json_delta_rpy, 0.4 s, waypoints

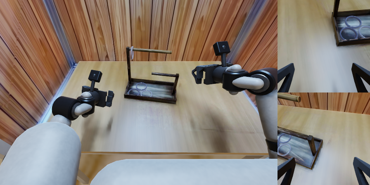R 521 -211 255, 85 16 -50, 18 -98 -1, 89. L 505 224 140, 79 -21 -58, -26 -97 0, 89. Base. Camera 64 59 605, 69 0 -72, 0 -100 0

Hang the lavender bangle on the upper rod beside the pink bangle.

{"right": {"position": {"x": 0.6, "y": -0.6, "z": 0.2}, "rotation": {"roll": 0.5, "pitch": -0.4, "yaw": 0.3}}, "left": {"position": {"x": 0.0, "y": 0.3, "z": 1.2}, "rotation": {"roll": -0.3, "pitch": -0.5, "yaw": -0.1}}, "base": {"forward": 19.9, "left": -3.4, "turn_left": 0.0}}
